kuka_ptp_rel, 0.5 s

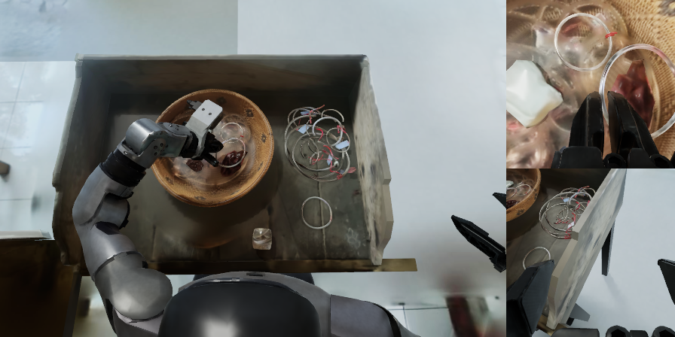R joints 35 -67 -80 -2 37 51 86, 170 -347 229, 72 41 -56, 46 -88 -6, 81. L joints -64 52 -41 7 -79 70 0, 332 93 48, 31 -43 -85, -61 -77 17, 5. Camera 74 -1 665, 32 2 -95, 5 -100 0

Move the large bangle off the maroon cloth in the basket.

L: PTP_REL {A1 -11.02, A2 -7.41, A3 -9.75, A4 16.27, A5 14.23, A6 -5.47, A7 -11.78}
L: GRIP(0.0)
